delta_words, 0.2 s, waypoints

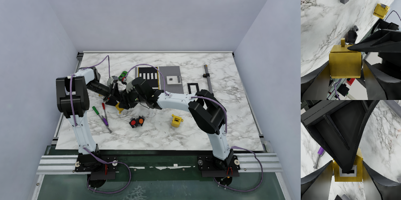R -150 759 405, -84 49 23, 45 40 80, 44. L -167 767 412, 81 57 -14, 59 -81 8, 50. Camera 840, 0 87 49, 100 0 0

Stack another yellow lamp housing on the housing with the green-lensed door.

R close 44 L open 13
